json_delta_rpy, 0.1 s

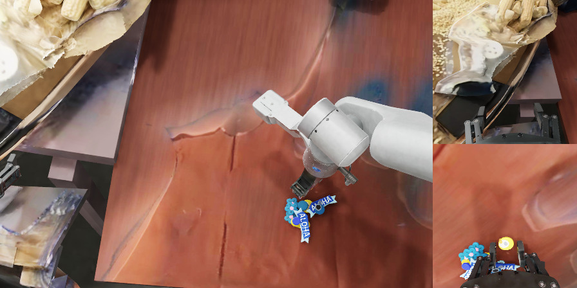R 381 -181 20, 0 0 -100, 53 -85 0, 30. L 464 314 201, 78 -23 -57, -29 -96 -1, 70. Camera 119 36 1151, 30 -6 -95, -19 -98 0

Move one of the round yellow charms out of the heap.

{"right": {"position": {"x": 0.6, "y": 0.0, "z": -0.7}}}
